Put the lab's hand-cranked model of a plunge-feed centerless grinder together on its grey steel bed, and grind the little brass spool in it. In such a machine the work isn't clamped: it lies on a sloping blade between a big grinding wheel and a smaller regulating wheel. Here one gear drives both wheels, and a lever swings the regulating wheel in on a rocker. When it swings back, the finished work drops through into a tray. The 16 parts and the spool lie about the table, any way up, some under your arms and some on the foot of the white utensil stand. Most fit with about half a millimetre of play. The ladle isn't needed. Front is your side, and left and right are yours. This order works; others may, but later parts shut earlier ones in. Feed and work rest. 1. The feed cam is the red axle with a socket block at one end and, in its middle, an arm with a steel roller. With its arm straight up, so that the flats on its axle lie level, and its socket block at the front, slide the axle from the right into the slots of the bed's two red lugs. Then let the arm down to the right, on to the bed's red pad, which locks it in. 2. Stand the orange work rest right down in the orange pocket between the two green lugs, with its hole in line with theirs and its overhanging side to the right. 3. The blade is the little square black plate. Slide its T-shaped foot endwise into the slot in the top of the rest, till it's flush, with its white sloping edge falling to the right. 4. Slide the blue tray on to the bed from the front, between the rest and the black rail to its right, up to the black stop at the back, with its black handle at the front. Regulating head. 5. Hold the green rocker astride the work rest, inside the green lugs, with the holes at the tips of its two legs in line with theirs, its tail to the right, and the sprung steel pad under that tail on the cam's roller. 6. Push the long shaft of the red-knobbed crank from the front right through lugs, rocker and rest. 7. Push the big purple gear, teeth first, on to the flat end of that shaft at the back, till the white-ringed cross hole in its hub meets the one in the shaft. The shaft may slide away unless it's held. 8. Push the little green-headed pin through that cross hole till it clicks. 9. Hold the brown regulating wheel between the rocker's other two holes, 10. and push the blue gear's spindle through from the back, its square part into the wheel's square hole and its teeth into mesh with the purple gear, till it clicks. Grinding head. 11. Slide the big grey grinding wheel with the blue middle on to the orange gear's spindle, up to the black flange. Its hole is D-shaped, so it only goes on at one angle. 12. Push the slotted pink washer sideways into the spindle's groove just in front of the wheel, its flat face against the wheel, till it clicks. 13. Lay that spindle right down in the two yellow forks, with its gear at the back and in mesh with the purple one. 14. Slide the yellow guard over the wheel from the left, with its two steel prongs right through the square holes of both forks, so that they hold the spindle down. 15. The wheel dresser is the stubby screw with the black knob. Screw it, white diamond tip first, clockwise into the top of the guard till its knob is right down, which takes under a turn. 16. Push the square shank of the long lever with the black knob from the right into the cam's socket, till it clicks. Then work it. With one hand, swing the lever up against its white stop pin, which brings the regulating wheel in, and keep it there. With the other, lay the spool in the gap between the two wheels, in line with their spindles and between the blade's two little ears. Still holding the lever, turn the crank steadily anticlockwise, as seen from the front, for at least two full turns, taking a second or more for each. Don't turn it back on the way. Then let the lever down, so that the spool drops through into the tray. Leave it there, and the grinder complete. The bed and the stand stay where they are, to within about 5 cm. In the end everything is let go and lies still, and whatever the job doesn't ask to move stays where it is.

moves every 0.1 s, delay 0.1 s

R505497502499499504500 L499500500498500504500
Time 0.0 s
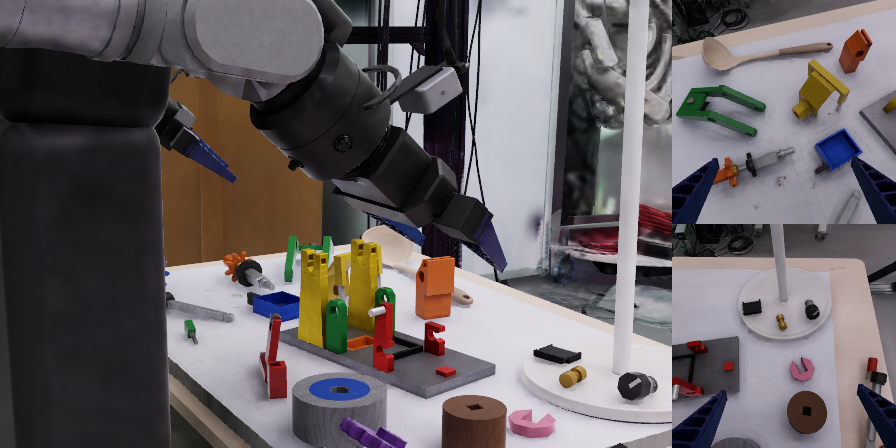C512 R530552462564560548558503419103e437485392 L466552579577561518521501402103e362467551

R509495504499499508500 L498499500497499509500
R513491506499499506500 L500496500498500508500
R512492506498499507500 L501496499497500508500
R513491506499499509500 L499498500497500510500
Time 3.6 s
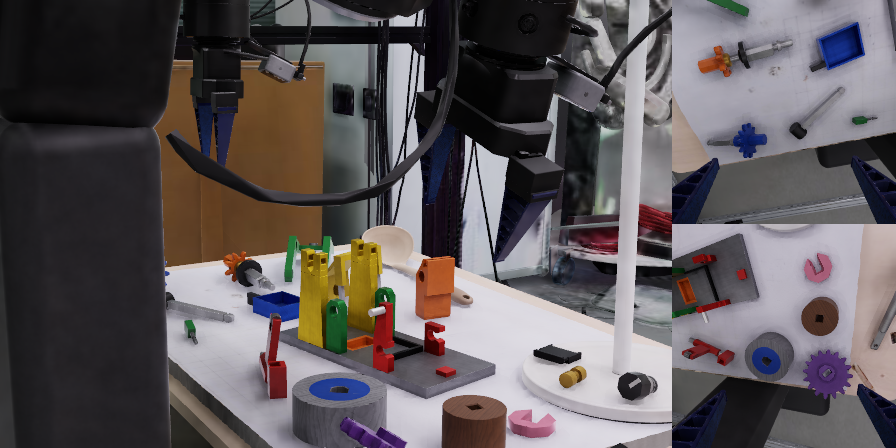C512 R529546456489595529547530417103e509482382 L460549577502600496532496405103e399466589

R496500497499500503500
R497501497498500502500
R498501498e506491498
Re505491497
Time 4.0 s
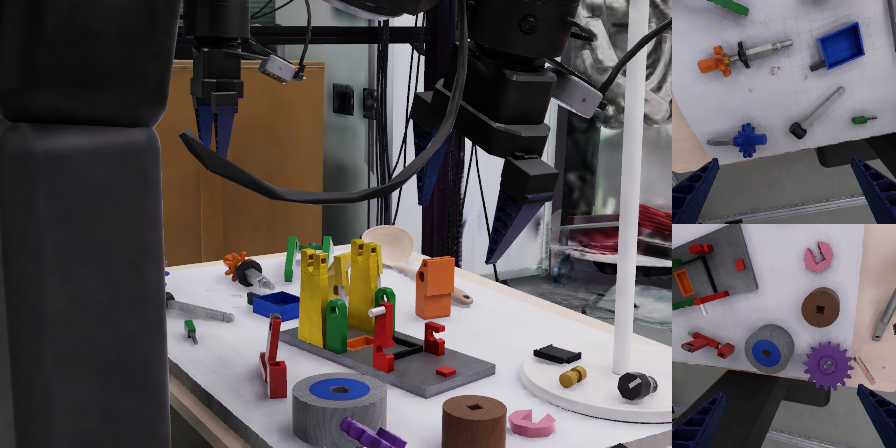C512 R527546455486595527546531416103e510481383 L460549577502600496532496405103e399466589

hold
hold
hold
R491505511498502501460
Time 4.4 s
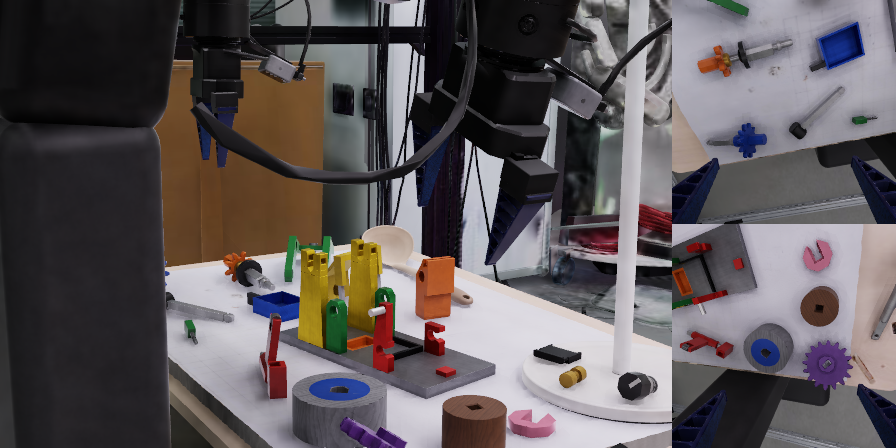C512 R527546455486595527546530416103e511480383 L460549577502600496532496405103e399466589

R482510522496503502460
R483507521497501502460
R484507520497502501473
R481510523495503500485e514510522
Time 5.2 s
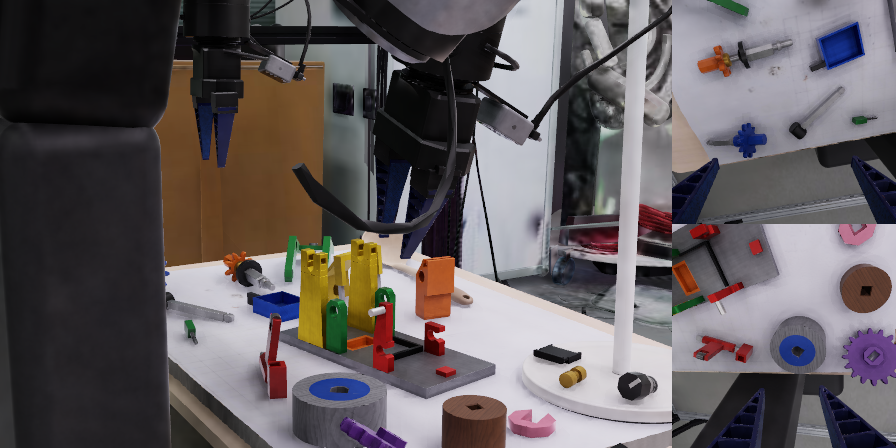C512 R514554470486598516536520409044e518490399 L460549577502600496532496405103e399466589

R476511528496503501500e512511534
R486507516497502500500e514498518
R487508516497501500500
R483511522495503501500
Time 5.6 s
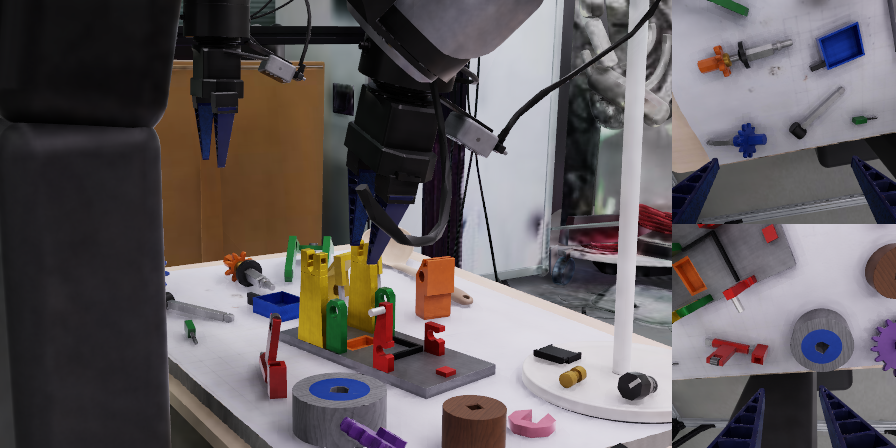C512 R507557479486598512532516406044e521493409 L460549577502600496532496405103e399466589

R477512527495503501500
R487507516497502500500e510499523
R486507516497502500500e511496524
R486511521495503499500
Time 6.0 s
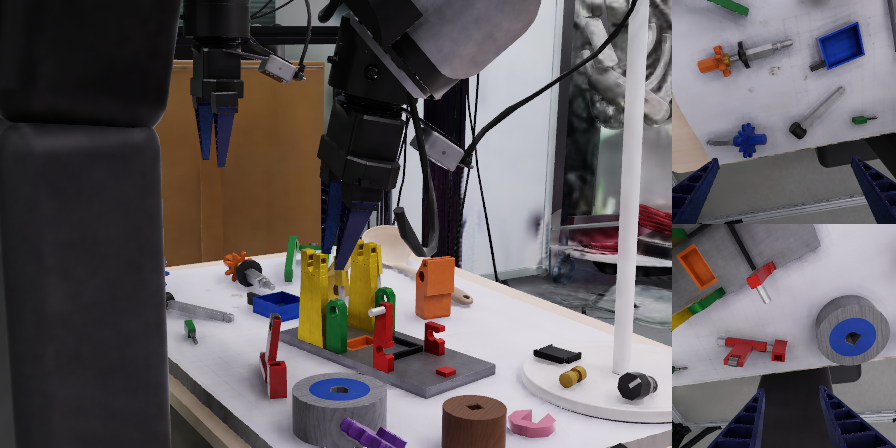C512 R501561486485599508528511405044e522497420 L460549577502600496532496405103e399466589

R477513527494503501500
R488508515496502500500
R488508515497502500500e505496524
R486511518496503500500e504495529
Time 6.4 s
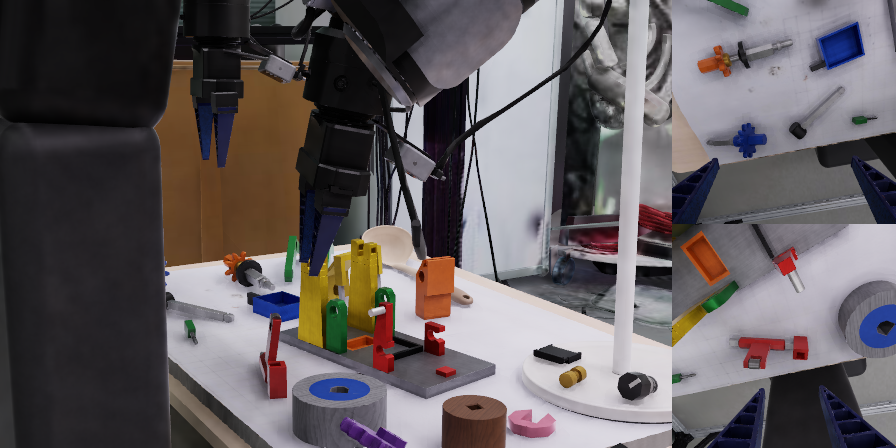C512 R494565495485599502523505403044e521499432 L460549577502600496532496405103e399466589

R485510519496502500500
R488508514496502500500
R492506510
R495508506499501499500e504494511
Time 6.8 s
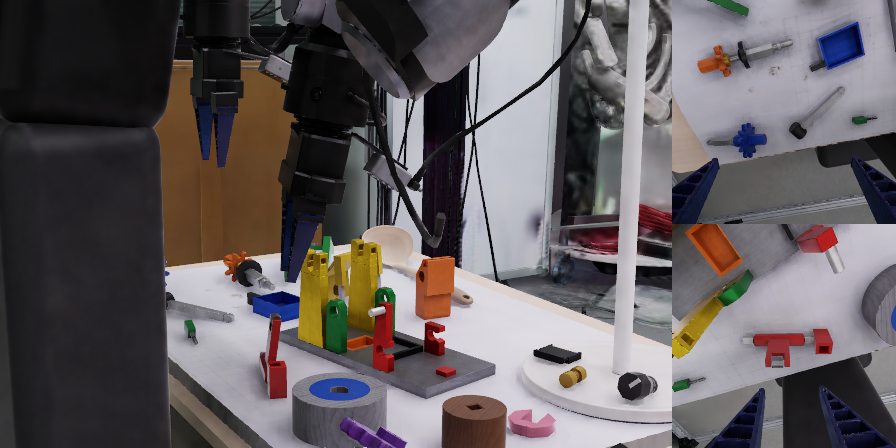C512 R488568501485599497520500402044e521498443 L460549577502600496532496405103e399466589

R496509504e506493508
R499509501
R498508501499501500500
R497506502
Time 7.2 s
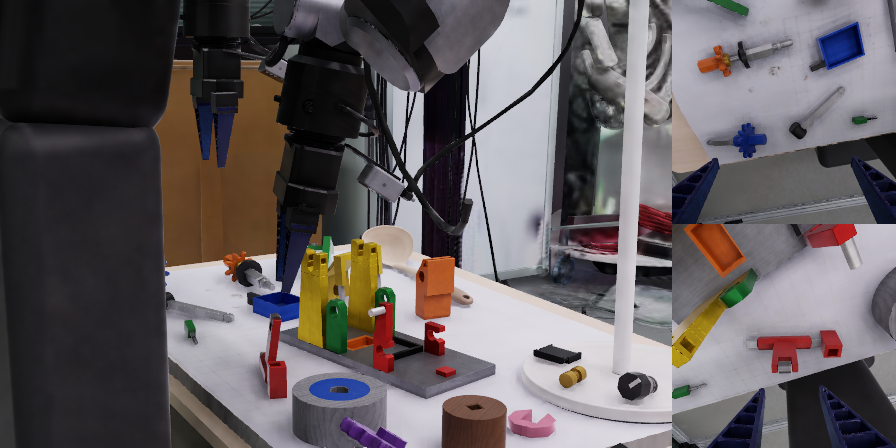C512 R487572502486599497519499402044e521497445 L460549577502600496532496405103e399466589

R497505501
R497505501e503496505
R496505502e504495506
R500505501
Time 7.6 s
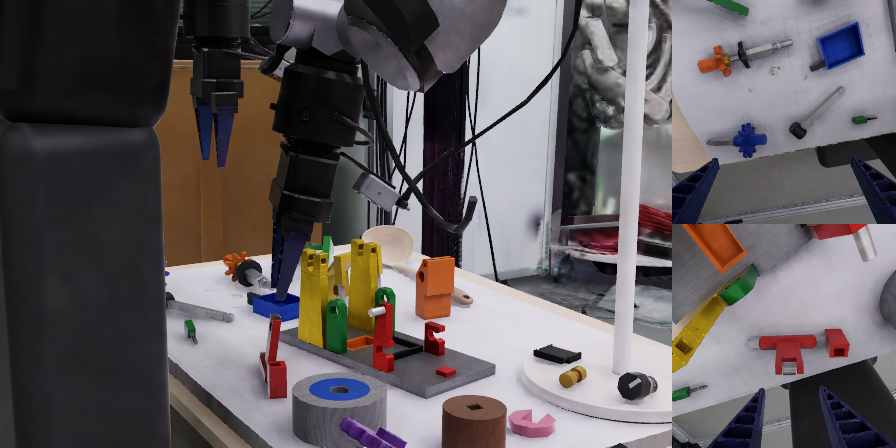C512 R486574503486599497518499402044e521497446 L460549577502600496532496405103e399466589

R499503500
hold
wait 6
R498510499499500500500
R497517499
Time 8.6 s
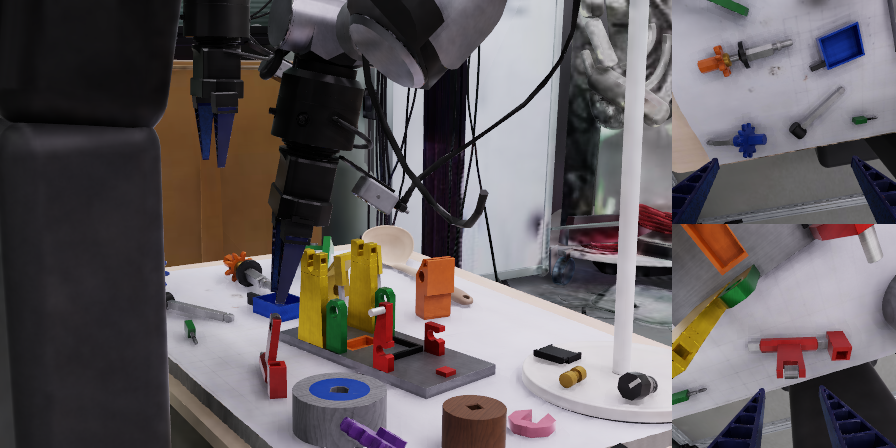C512 R485576503486599496518499402044e521497447 L460549577502600496532496405103e399466589

R497516498
R498513498
R498511499
R499510499
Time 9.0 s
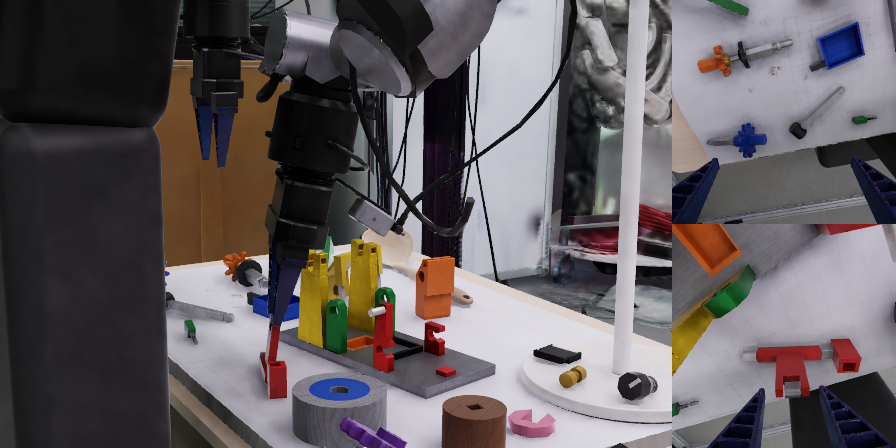C512 R484581503486599496518498402044e519498447 L460549577502600496532496405103e399466589

R499508500
R499506499
R499505500
R500504500
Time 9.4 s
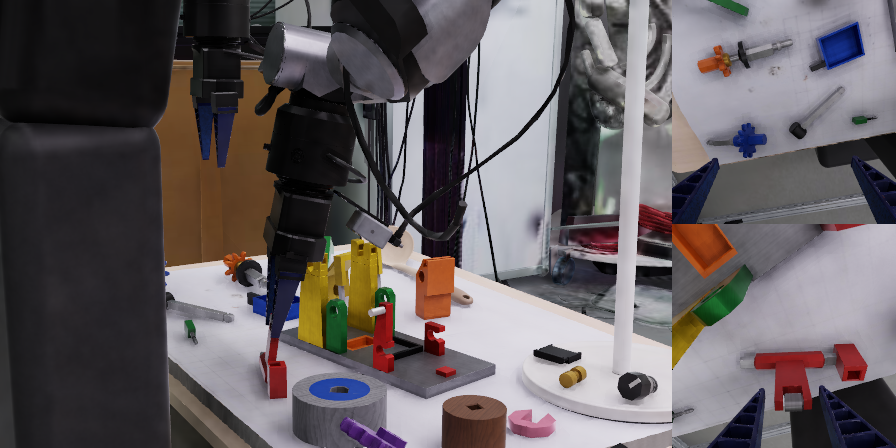C512 R484584503486599496518498402044e518499448 L460549577502600496532496405103e399466589

R499504500
R499504499
R499505499
R500503500
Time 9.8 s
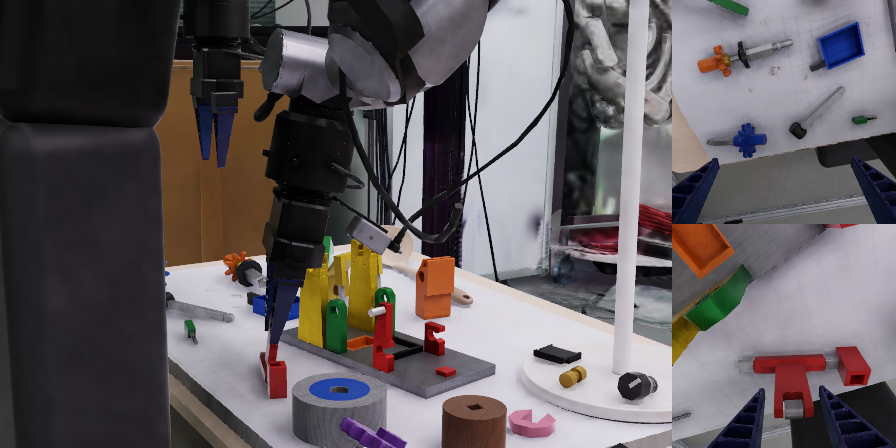C512 R484586503486599496518498402044e517499448 L460549577502600496532496405103e399466589

Re503497503
Re503497502
R502500500
R502500499
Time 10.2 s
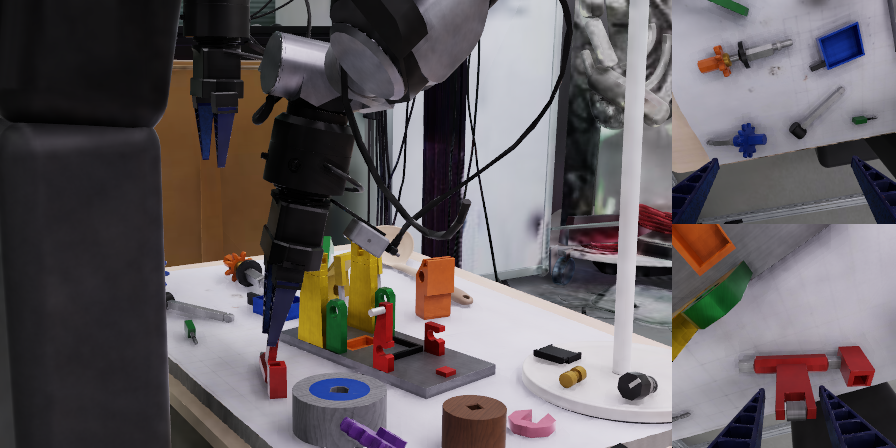C512 R483586503485599496519498402044e518499448 L460549577502600496532496405103e399466589

R502500499
R502500499
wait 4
R501500500500501499460
R501500500500501499460
R500500500500500500470
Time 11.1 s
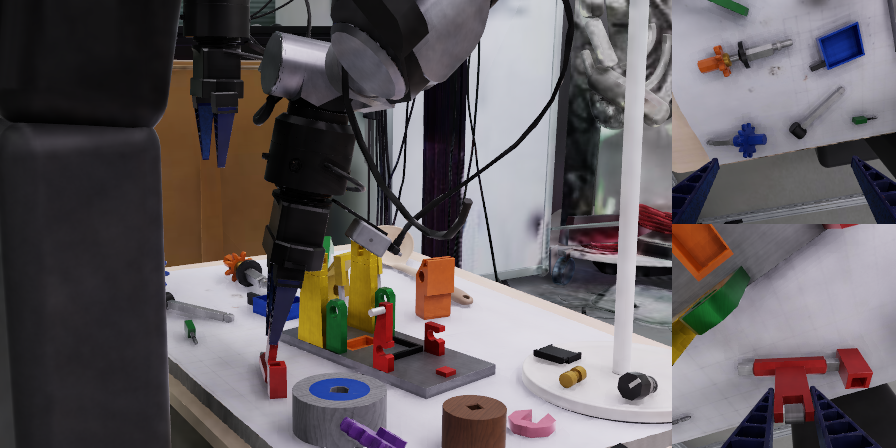C512 R484586503486599496518498402028e518499448 L460549577502600496532496405103e399466589

R499500500500500500475
R499500500500500500475
R499500500500500501475
hold
hold
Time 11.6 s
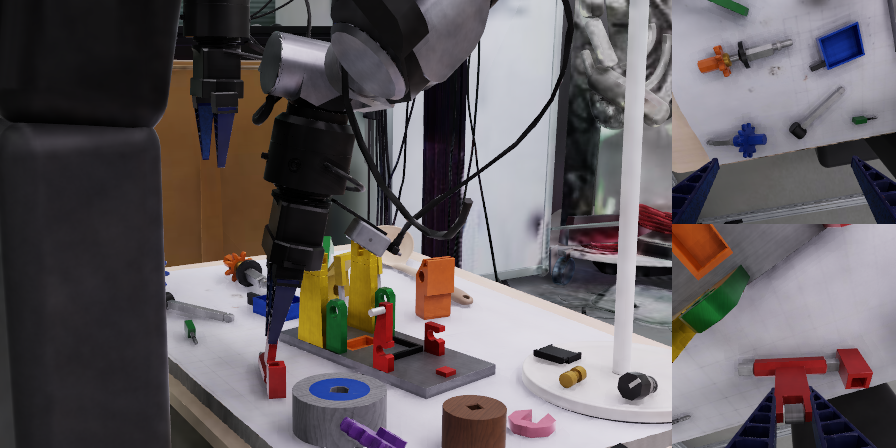C512 R484586503486599496518498402026e518499448 L460549577502600496532496405103e399466589

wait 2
R500483500500501500490
R500466500499503499490
R511458493500509498490
R521458482500515497490
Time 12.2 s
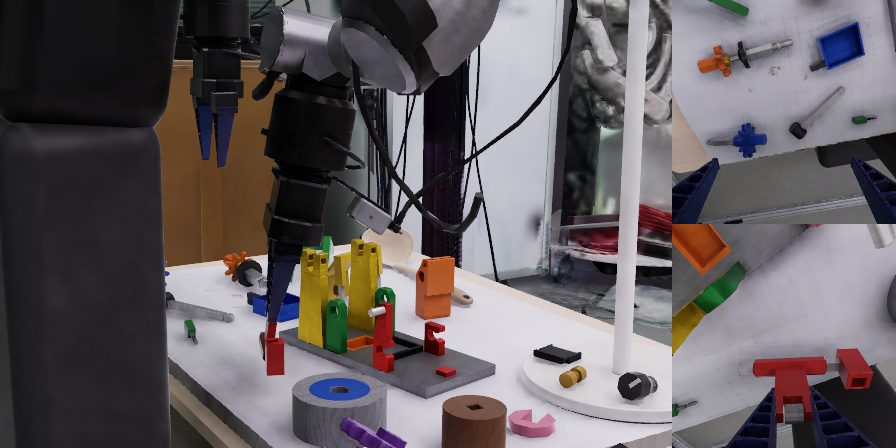C512 R485575501487599495510497401026e522496444 L460549577502600496532496405103e399466589

R528460473499518496490
R526462474500518497490
R533467474500518497490
R537470476500517497490
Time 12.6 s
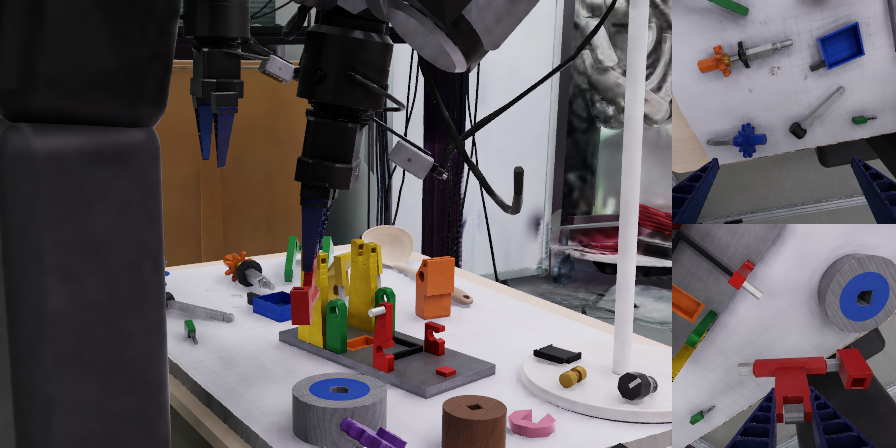C512 R498560490491600497483495402026e529490432 L460549577502600496532496405103e399466589

R536479483500515497490e517475474
R534488490500513498490e515476482
R535491492500512498490
R522495496500508498490
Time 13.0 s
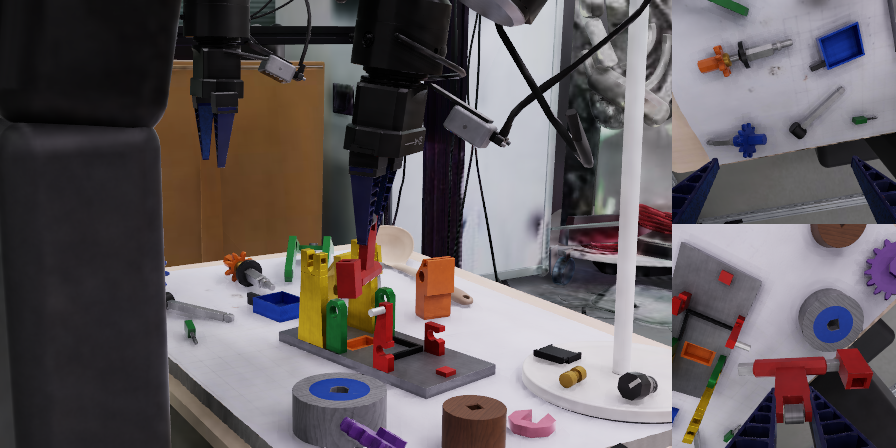C512 R513554484493600498463495407026e534483422 L460549577502600496532496405103e399466589

R522502501500508498490
R528507504500510498490
R535509504499513498490e504493500
R525517511500513498490e501501508
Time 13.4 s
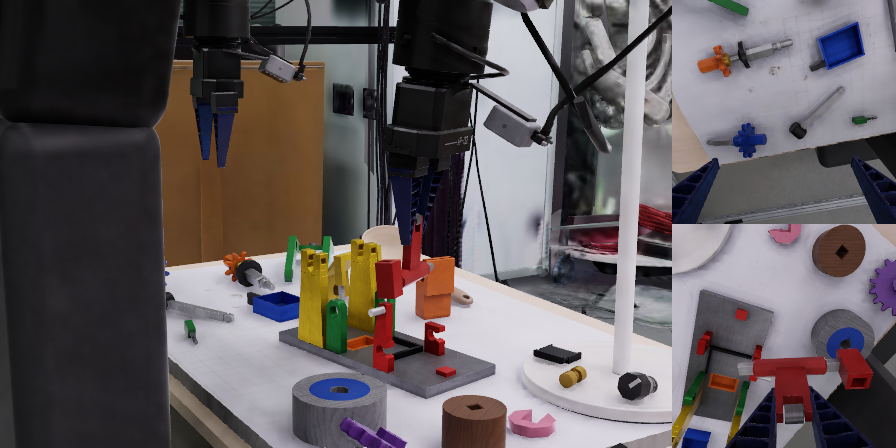C512 R523556485495600498450496413026e535481421 L460549577502600496532496405103e399466589

R517524517500513498490
R508528520500512499490
R504529519499512498490
R499527518500511499490
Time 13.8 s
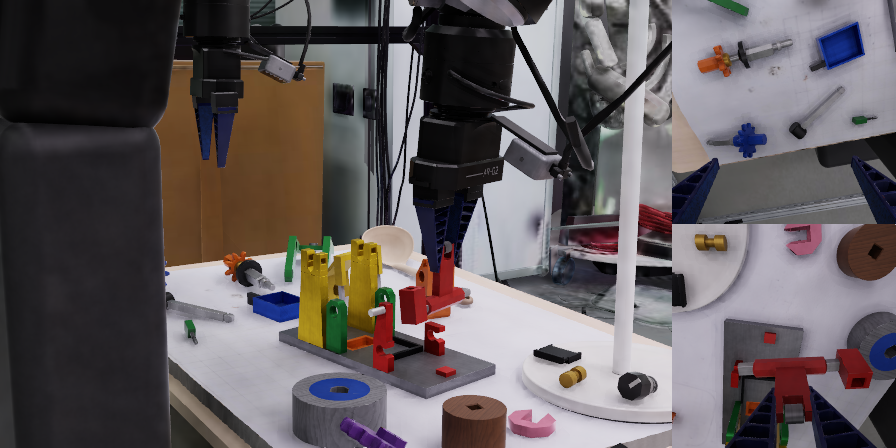C512 R529565492498600499437498423026e534484426 L460549577502600496532496405103e399466589

R497523516500509499490
R499518512500508499490
R498511508500504500490
R497509505
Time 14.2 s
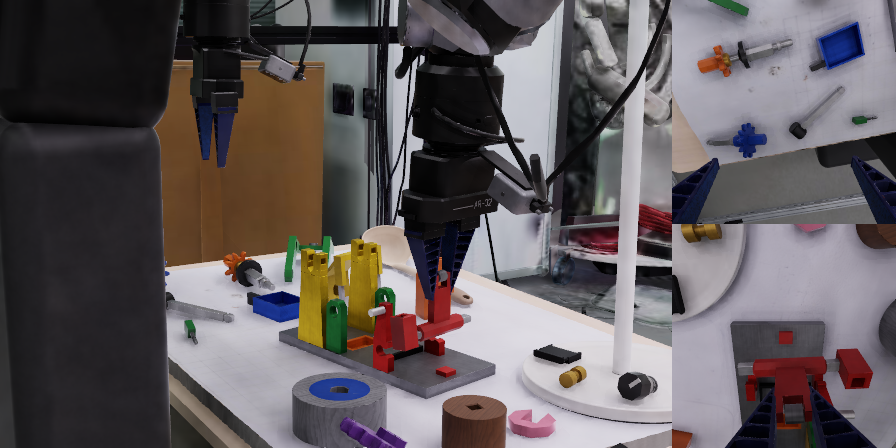C512 R528574498500600500427499431026e531489432 L460549577502600496532496405103e399466589

R496510506500502500490
R496509506
R497508504
R497506504500501500490e494507504
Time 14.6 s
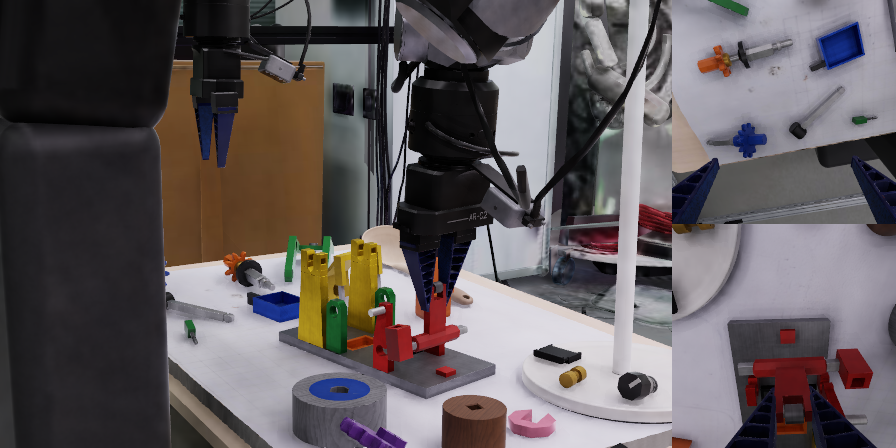C512 R527577500500600500426500433026e529491434 L460549577502600496532496405103e399466589

R497506503e494507503
R497505503
R498504504500501500490
R498504504
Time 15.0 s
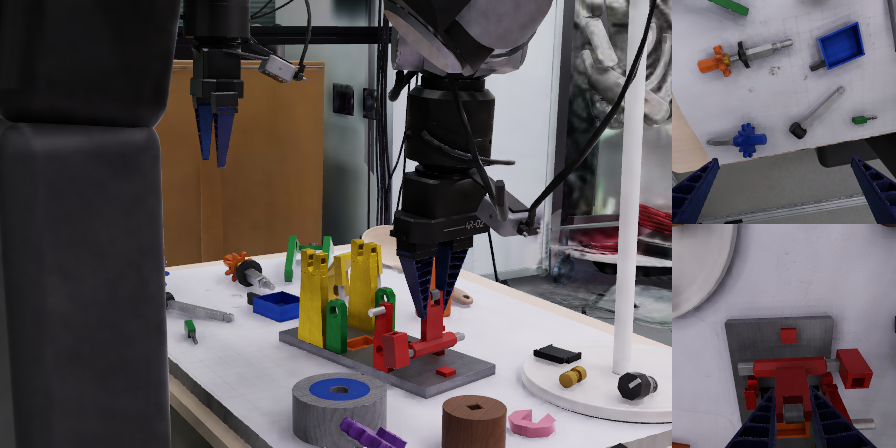C512 R527579501500600500425499434026e528492435 L460549577502600496532496405103e399466589

R498504503
R498502501
R498501501
hold
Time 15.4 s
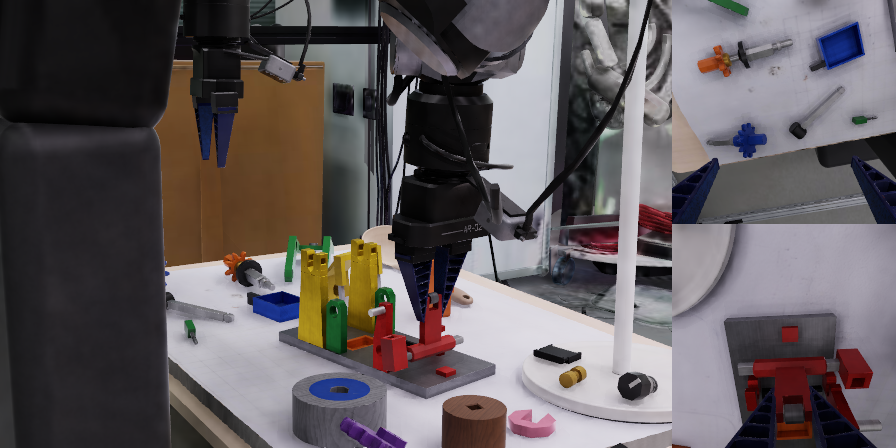C512 R526580502500600500425499434026e527493436 L460549577502600496532496405103e399466589

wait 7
R499500501
R498499502
R497499502
R497499502
R497499503
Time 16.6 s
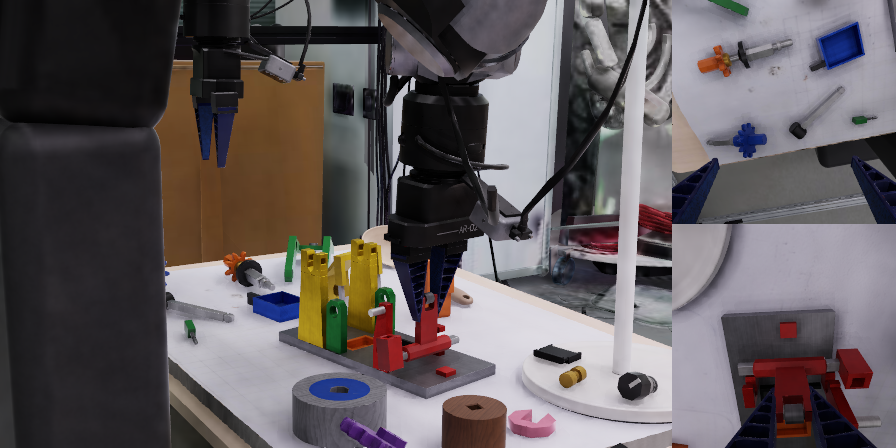C512 R525580502500600500425499434026e527493437 L460549577502600496532496405103e399466589

R497499503
R498499503
R499499503
R499499503
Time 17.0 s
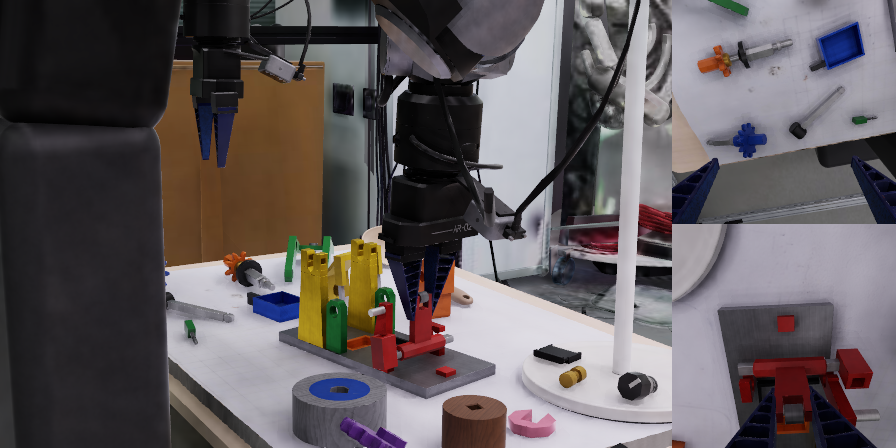C512 R524580503499600500425499434026e526494437 L460549577502600496532496405103e399466589

R499499503
R499499503
R499499503
R499499503
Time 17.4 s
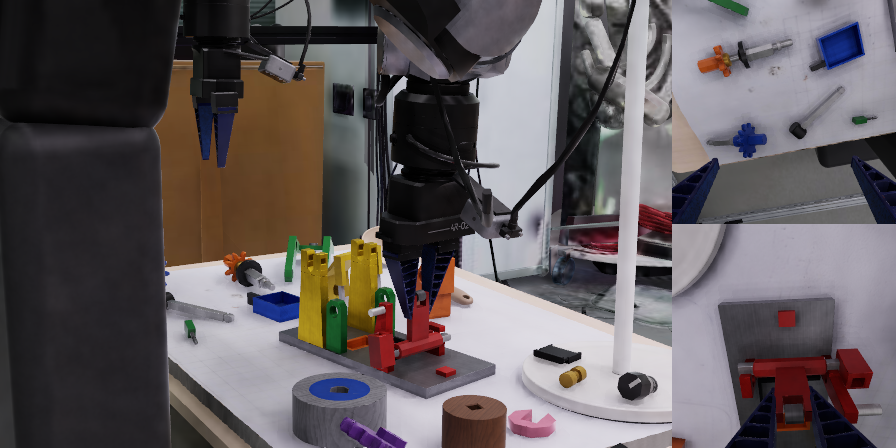C512 R523580504500600499425499434026e526494438 L460549577502600496532496405103e399466589

R498499503
R497499504
R497500503
R498500503
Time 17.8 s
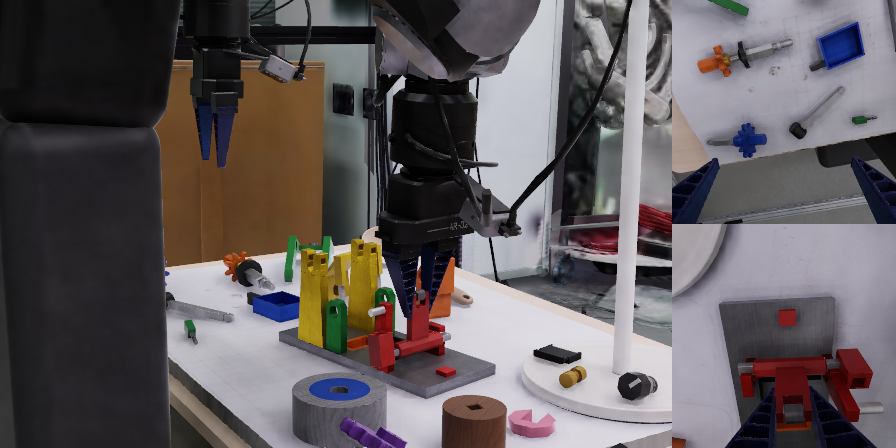C512 R523580504500600499425499434026e526494439 L460549577502600496532496405103e399466589

R498499503
R498499503
R497500503
R497500503
R498499503
R498499503
R497500502
R497500502
R498499503
R498499503
R498500502
R498500502
R499499502502500501490
R499500502
R498501502
R498501501
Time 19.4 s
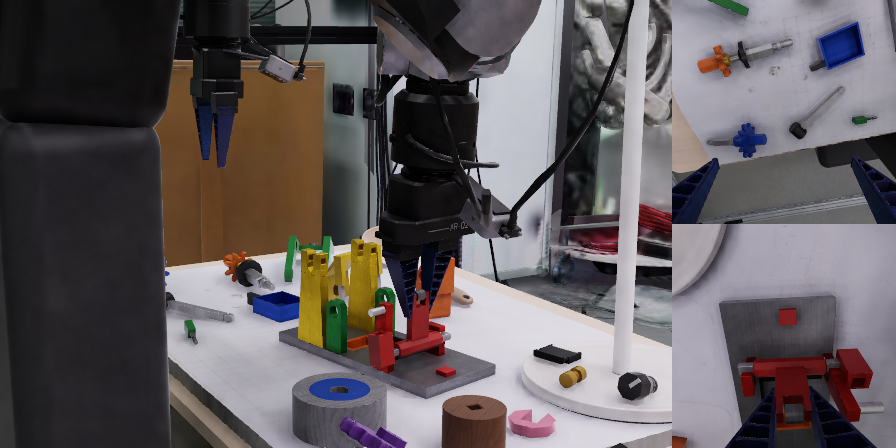C512 R523580505500600500425500434026e526494438 L460549577502600496532496405103e399466589

R498501500
R497500500
R497499500
R499499499
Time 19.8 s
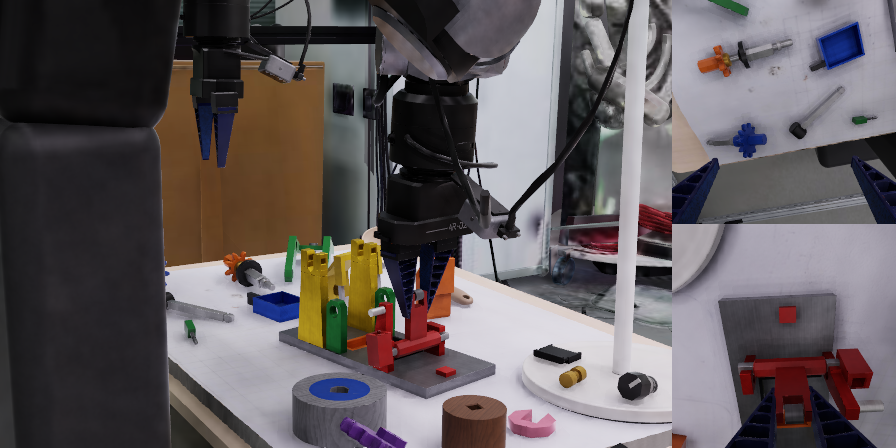C512 R523580505499600501425500434026e526494438 L460549577502600496532496405103e399466589

R501498499
R501498500
R502499500
R502499500
R502500501
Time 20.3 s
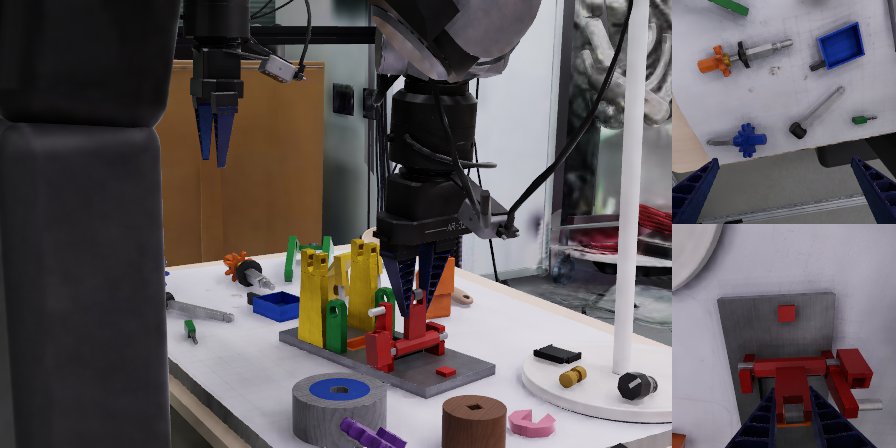C512 R523580505499600501425500434026e526494438 L460549577502600496532496405103e399466589

R501500501
R500500500
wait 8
R499500501
hold
hold
hold
hold
hold
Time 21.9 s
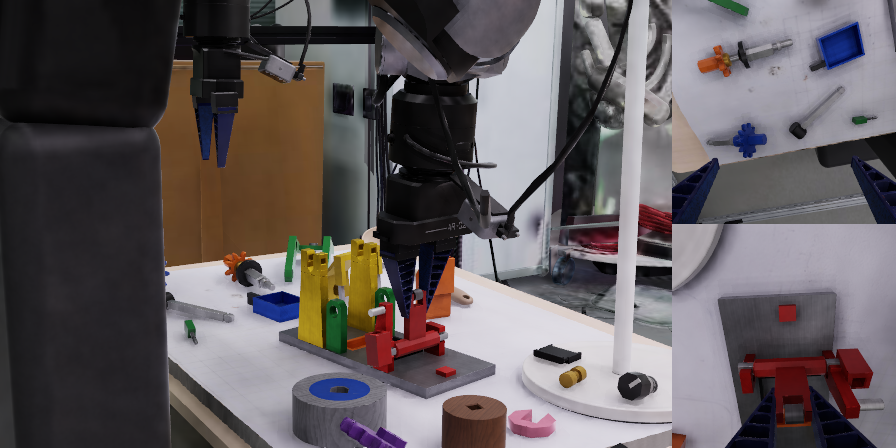C512 R523580505499600501425500434026e526494438 L460549577502600496532496405103e399466589

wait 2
R499499501
hold
R499500502
R498500503
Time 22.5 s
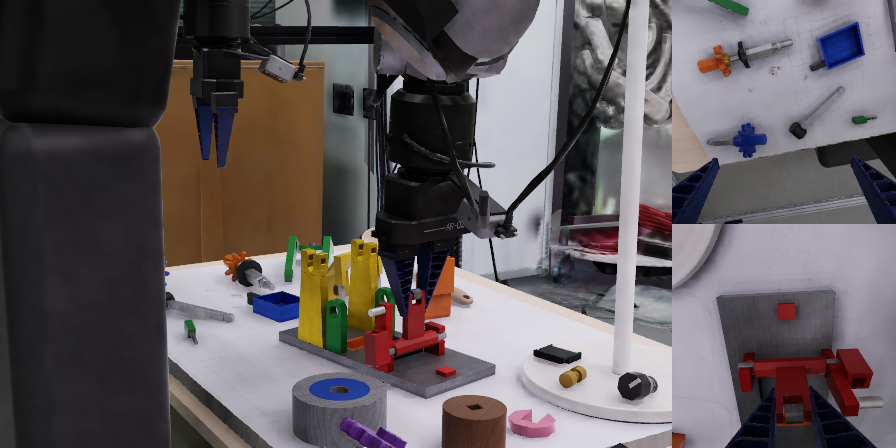C512 R522580505499600501425500434026e526494439 L460549577502600496532496405103e399466589

R497500504
R497500504
R499500502
hold
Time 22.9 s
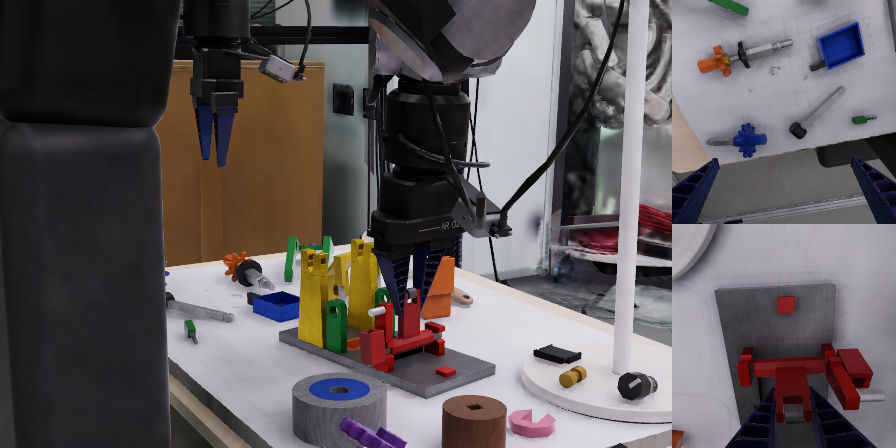C512 R521580507499600500425500434026e525494438 L460549577502600496532496405103e399466589

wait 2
R502499499506500505508
R503500497513500510500
R504500496516500513500
R504501495515501513500
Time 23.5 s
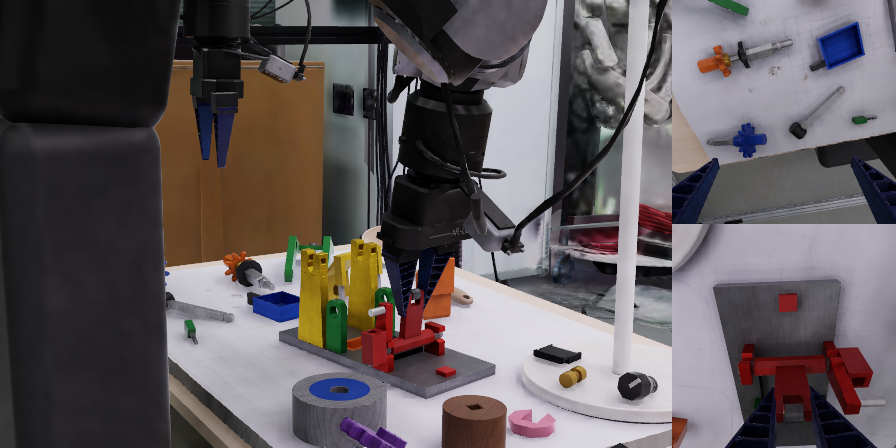C512 R522580506487598515426500433026e526494431 L460549577502600496532496405103e399466589

R505502494514501513500
R505503494514501513500
R506504493508502507500
R506505493502502502500
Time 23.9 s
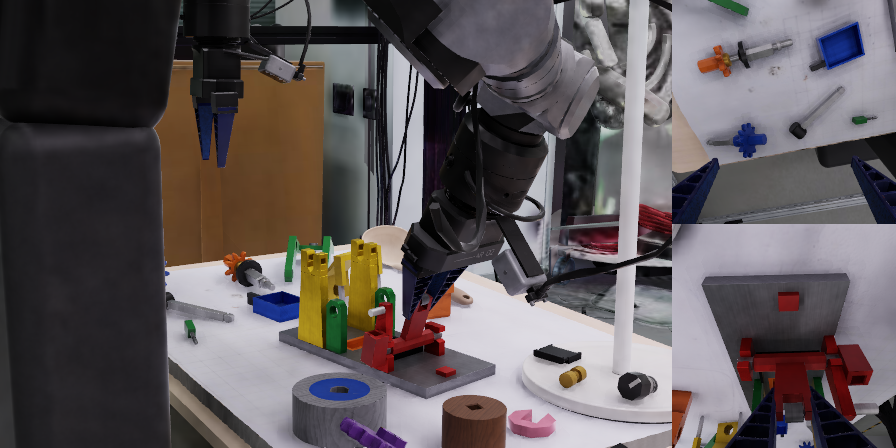C512 R523580505472591531426500433026e525495423 L460549577502600496532496405103e399466589

R505505493
R506506492
R506506492
R505506492
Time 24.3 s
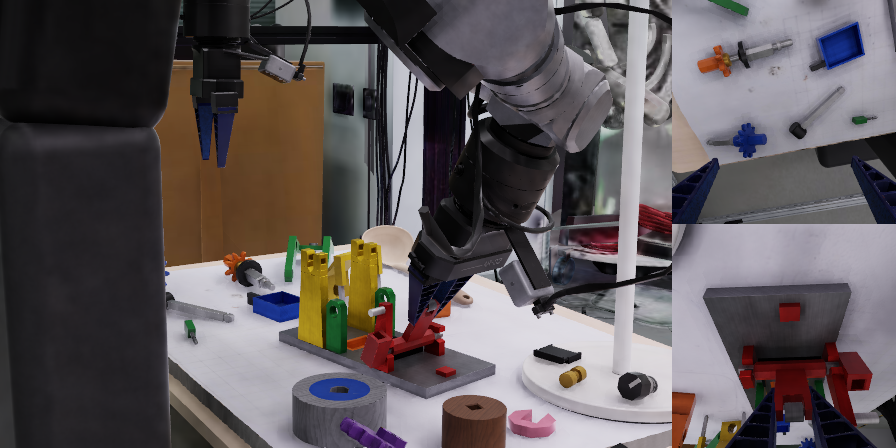C512 R524581504471590533425500433026e524495422 L460549577502600496532496405103e399466589

R505507493
R504507493
R504507494
R503507495
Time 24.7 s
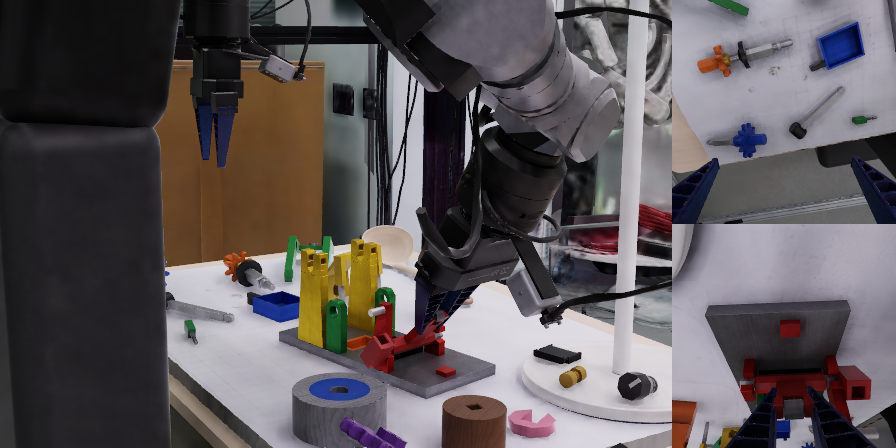C512 R526584502471590533425500434026e524495422 L460549577502600496532496405103e399466589

R502507496
R501507497
R501507497
R501508498
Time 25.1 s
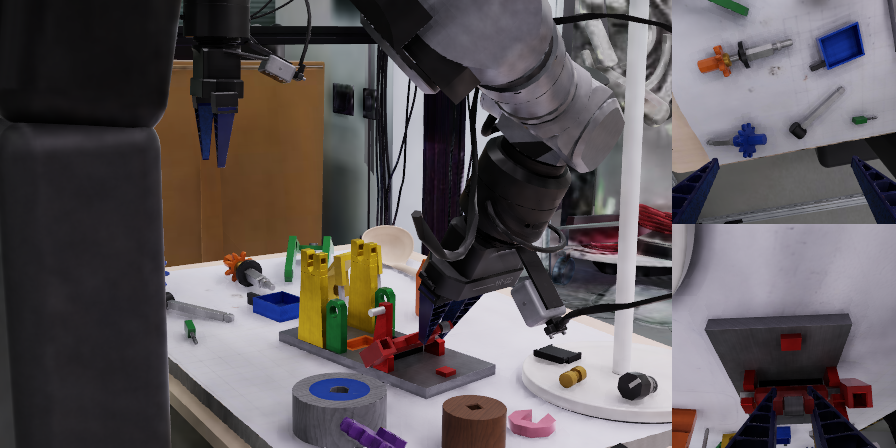C512 R527586501471590532425500434026e523496423 L460549577502600496532496405103e399466589

R500507498
R500506499
R500505499
R499505500
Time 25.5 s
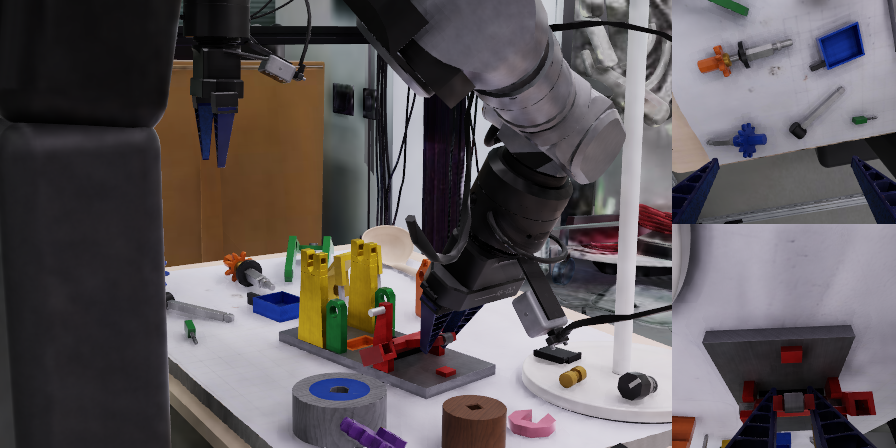C512 R527588500471590532425500434026e523496423 L460549577502600496532496405103e399466589

R499505500
R499504500
R499502500
hold
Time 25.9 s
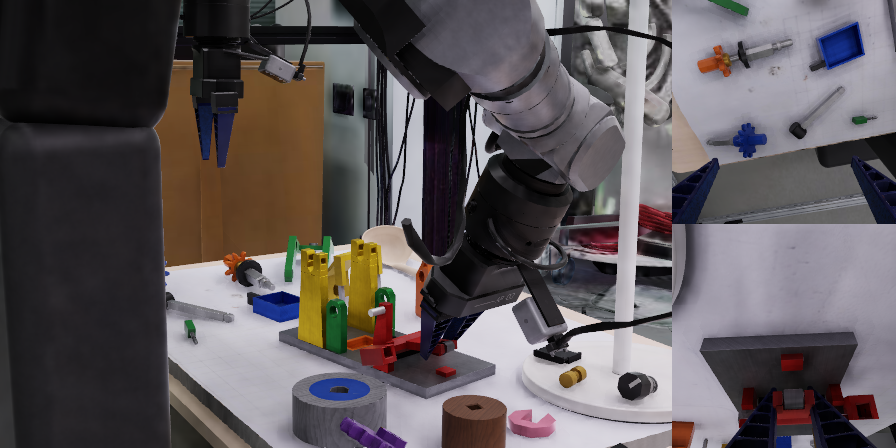C512 R527590500471590532425500434026e522497424 L460549577502600496532496405103e399467589

hold
hold
R499501500500500500517 L506501498500496501460
R499501500500500500517 L512502497499492500460
R500500499499500500511 L515503497499492500467
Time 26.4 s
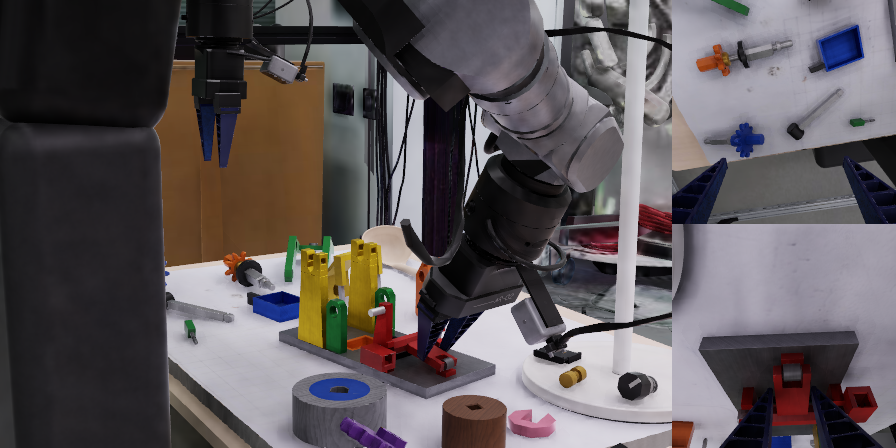C512 R527590501471590532425500434041e522497424 L462549576502600496537495407072e401469589

L508503498499494500486
R502494497500499499500 L509503497499494500495
R504489496501498498500 L511503497499492500500
R506487493 L514503497499492500500
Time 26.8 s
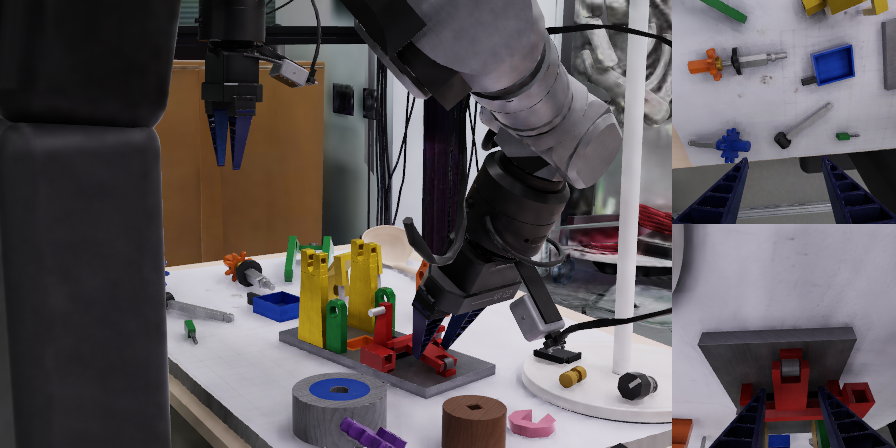C512 R527589501472590532426501433042e523497424 L466550575502600494546494411058e404472589

R506487493501498499500 L514503497499492500500
R505490495 L510503498499494500500e510501502
R503492495501496497500 L510503498499494500500e510499503
R502492494502494495500 L511503498499492501500
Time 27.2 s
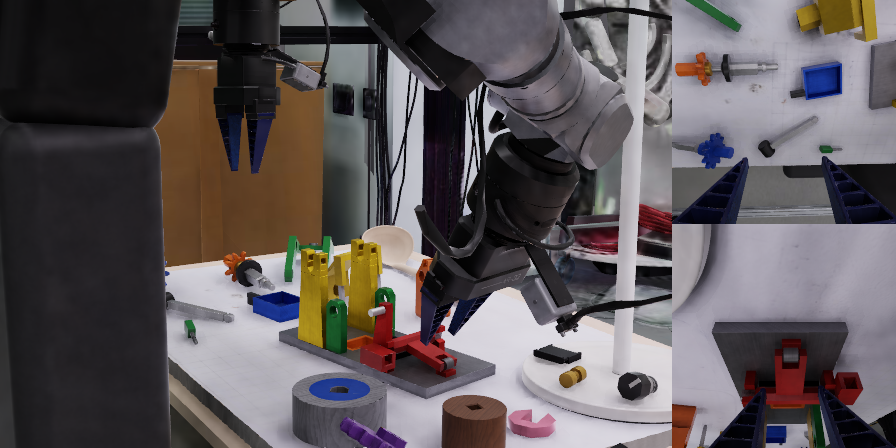C512 R528584499473590533428504430042e524494419 L471551574503600493556493417058e409476589

R503493492503493495500 L514503496499492500500
R502493492503493495500 L513503496499492500500
R502495495502495497500 L509502497499494500500
R502495495502495497500 L510503498499494501500
